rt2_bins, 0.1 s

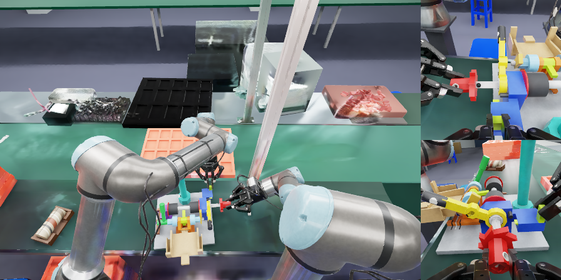R 402 -44 73, -15 83 -54, 99 14 -6, 27. L 474 40 99, -67 -9 -73, -14 99 0, 14. Camera -59 10 974, 68 4 -73, 5 -100 0

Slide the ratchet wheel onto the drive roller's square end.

0 128 129 128 128 128 128 255 128 128 128 128 128 128 255
